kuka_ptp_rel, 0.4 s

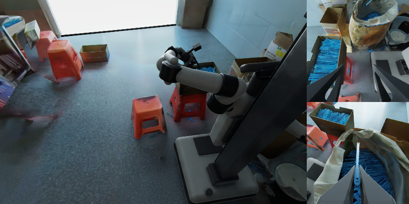R joints 55 47 117 -135 47 62 -87, 222 -428 699, 71 32 -62, 40 -92 -2, 9. L joints -99 70 -93 -103 66 -3 -63, 376 114 745, 1 -82 -58, -100 -2 1, 59. Camera -487 498 1375, 67 -8 -74, -12 -99 0

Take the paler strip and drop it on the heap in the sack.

R: PTP_REL {A1 0.65, A2 -6.10, A3 -3.87, A4 -1.99, A5 -3.54, A6 -2.62, A7 3.01}
R: GRIP(1.2)
L: GRIP(60.1)
